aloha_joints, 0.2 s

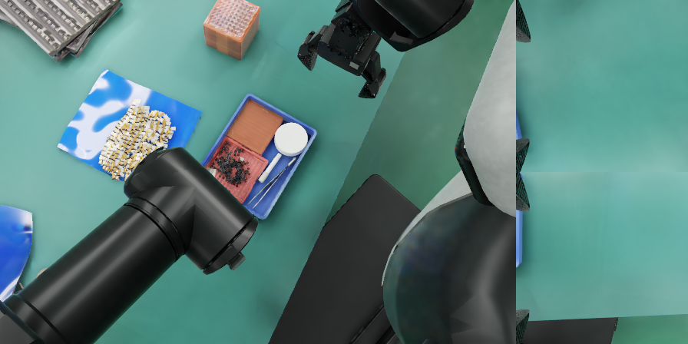R joints -104 -40 124 -129 129 -62 -22, 328 -164 114, 0 0 -100, -98 -22 0, 92. L joints -102 47 -121 -131 -114 -67 9, 301 187 112, 0 0 -100, 100 -3 0, 92. Camera 165 212 956, 17 -18 -97, -73 -69 0
[-1.778, 0.812, -2.114, -2.283, -1.984, -1.165, 0.153, 1.00, -1.809, -0.690, 2.158, -2.251, 2.258, -1.082, -0.388, 1.00]

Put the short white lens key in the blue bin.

done
